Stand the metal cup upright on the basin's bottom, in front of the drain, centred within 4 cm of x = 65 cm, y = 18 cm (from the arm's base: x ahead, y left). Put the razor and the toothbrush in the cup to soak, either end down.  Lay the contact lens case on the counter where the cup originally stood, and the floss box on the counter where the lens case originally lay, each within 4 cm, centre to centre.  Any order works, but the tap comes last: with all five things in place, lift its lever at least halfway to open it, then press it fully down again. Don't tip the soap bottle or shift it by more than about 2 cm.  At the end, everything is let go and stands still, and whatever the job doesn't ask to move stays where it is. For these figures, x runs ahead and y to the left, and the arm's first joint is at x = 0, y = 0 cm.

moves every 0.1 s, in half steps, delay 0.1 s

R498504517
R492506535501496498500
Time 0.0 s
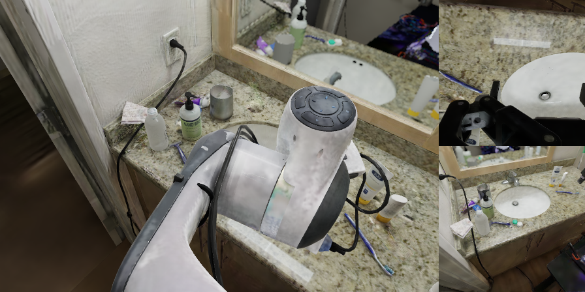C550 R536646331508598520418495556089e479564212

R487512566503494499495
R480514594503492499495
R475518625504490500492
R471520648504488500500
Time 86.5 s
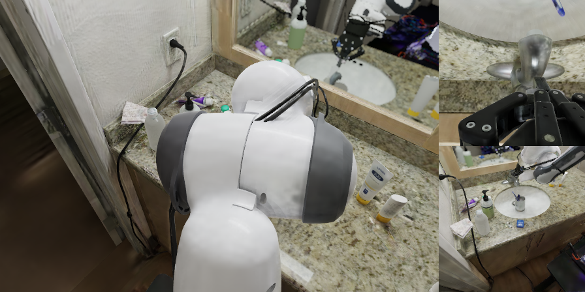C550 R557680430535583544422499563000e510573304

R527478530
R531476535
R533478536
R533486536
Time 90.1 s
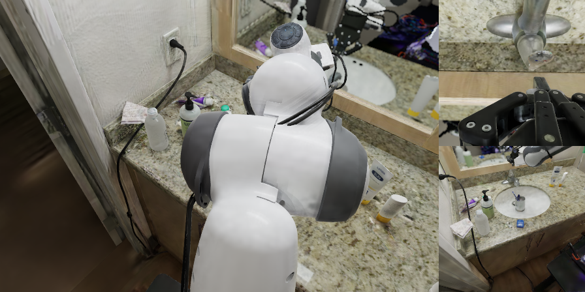C550 R568666443536583543423500563000e516578308

R497500496
R498500495
R498500495
R498500495
R498500495
R496508491
R493518487
R487520482
R484518480
R480516478
R477512476
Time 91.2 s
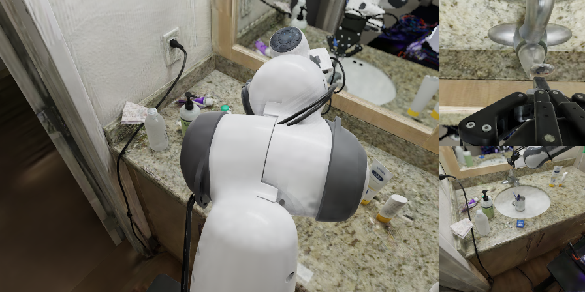C550 R566669441535584542422501563000e515578308

R475512470
R473518467
R476518469
R478520470
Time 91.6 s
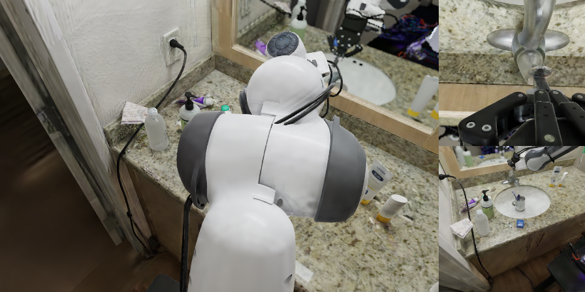C550 R565670440535583543422501562000e514577307

R479518472
R480518473
R480520473
R481520476
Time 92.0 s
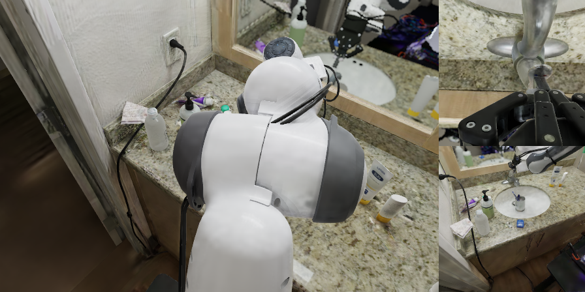C550 R563672438535583543422501562000e514576306

R483518477
R485516481
R487514482
R488510484
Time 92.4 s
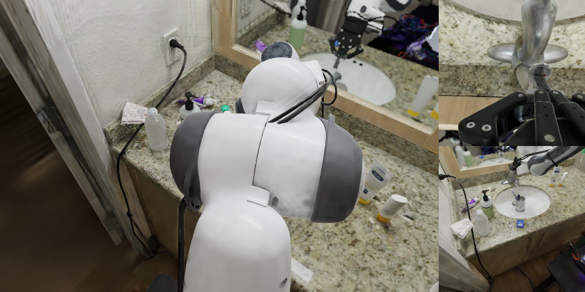C550 R562674436535584542422501562000e513575306

R490508485
R490508485
R492508486
R492508486
R491508488
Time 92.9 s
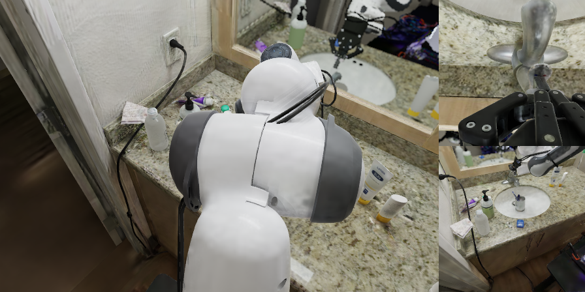C550 R562674436535583543422501562000e513575306

R491508488
R492508489
R493508492
R497508494
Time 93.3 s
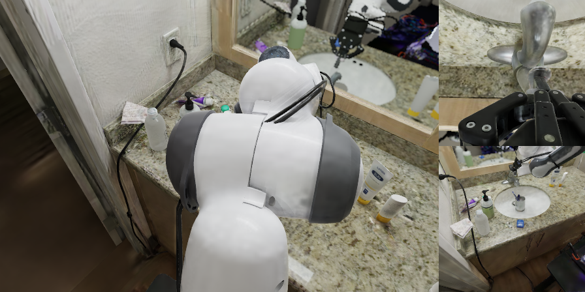C550 R561674435536583544422500563000e512575305

R497508496
R499508497
R499508497
R498508499
R498508499
R498508499
R498508499
R498508499
R498508499
R498508499
R498502499
R498498499
R498484499
R498472499
R495450493
